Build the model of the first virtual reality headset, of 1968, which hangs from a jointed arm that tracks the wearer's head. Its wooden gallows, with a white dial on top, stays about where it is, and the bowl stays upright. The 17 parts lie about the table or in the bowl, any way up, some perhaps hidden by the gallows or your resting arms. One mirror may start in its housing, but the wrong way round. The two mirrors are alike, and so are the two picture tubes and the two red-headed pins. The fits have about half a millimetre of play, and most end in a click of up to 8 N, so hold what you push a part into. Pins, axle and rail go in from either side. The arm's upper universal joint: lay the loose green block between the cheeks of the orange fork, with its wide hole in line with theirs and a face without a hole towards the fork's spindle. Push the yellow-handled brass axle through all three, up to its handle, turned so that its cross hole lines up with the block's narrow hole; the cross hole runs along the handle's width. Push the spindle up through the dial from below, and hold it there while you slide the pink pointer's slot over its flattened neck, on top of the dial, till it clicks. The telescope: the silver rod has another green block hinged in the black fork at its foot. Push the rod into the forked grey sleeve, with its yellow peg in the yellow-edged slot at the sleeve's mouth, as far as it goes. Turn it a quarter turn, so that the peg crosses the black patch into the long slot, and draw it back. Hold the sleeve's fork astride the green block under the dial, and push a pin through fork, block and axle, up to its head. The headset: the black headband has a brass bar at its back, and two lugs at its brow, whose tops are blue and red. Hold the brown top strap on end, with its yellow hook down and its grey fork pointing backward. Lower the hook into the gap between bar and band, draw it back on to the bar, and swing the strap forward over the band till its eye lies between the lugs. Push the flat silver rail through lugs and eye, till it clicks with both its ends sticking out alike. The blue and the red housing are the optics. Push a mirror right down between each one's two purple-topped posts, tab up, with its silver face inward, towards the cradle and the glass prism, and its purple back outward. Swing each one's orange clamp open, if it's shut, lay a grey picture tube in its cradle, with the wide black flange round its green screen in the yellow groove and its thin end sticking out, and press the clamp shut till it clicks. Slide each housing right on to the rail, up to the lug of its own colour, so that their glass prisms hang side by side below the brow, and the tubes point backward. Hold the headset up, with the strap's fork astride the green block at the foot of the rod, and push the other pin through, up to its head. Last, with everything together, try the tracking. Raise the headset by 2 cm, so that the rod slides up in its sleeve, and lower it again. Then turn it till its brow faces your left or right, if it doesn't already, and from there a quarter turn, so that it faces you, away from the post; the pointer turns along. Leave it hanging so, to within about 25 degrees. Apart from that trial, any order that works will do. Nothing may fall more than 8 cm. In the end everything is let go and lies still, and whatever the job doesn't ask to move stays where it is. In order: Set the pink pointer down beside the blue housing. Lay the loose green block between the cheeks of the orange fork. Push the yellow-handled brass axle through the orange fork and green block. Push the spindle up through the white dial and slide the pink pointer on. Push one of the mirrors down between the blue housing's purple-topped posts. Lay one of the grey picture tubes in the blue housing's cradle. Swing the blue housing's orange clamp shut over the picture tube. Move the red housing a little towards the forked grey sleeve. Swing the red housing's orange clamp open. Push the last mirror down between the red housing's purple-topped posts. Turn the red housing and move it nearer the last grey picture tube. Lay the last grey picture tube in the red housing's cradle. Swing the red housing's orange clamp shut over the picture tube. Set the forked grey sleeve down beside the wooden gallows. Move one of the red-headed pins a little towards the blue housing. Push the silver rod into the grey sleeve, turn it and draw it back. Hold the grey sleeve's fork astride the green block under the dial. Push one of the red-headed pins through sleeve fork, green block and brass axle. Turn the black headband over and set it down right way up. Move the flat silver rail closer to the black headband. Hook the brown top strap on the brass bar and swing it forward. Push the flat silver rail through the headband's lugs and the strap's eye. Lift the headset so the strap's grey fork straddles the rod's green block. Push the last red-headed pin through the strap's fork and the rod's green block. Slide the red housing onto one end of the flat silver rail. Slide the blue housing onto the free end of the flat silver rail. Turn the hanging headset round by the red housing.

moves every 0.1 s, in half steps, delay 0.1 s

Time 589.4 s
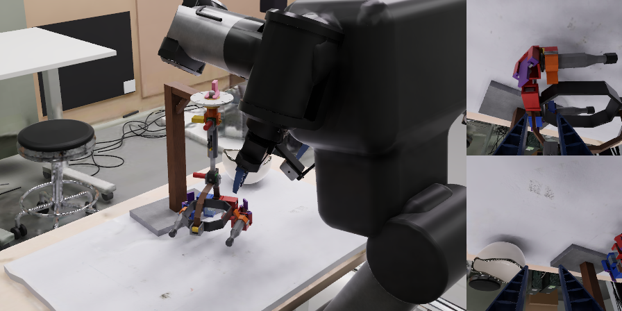C523 R540657609452585521462501408033e636607571 L502661572468594515466504406029e483563525

Re500500498 L504504501e502516500
L506504503498502502500
Re500500498 L504504502e500516498
L506504503
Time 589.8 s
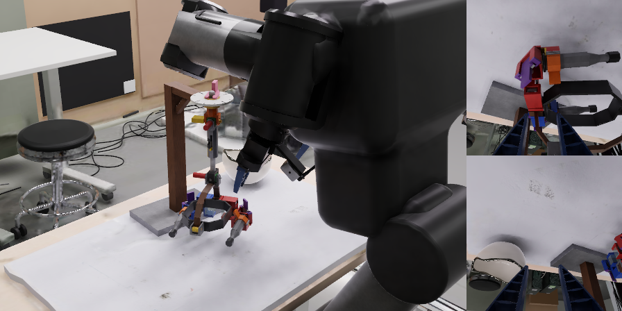C523 R540657609452585521462501408033e636607571 L503661572467593515465503406029e484565526

Re500500498 L504504501e500516498
Re502500500 L504502501e497520496
L506504501498502502500
Re502500500 L504504501e502518498
